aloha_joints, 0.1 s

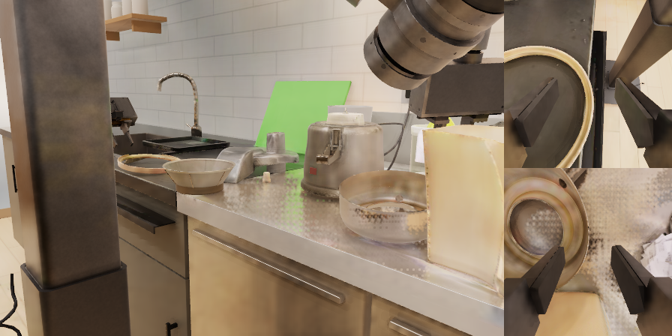R joints 131 -52 -98 -77 49 107 -55, 490 -490 145, 16 17 -97, 84 -55 4, 35. L joints -90 -96 61 -118 -43 127 91, 283 376 93, 4 -68 -73, -100 -7 1, 43. Camera -246 -807 260, 65 74 -19, 75 -66 0
[-1.568, -1.682, 1.058, -2.058, -0.743, 2.217, 1.591, 0.54, 2.283, -0.909, -1.707, -1.351, 0.850, 1.861, -0.959, 0.44]

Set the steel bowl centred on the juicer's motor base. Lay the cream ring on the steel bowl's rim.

[-1.553, -1.669, 1.072, -2.053, -0.753, 2.203, 1.588, 0.52, 2.283, -0.909, -1.707, -1.350, 0.849, 1.861, -0.959, 0.44]
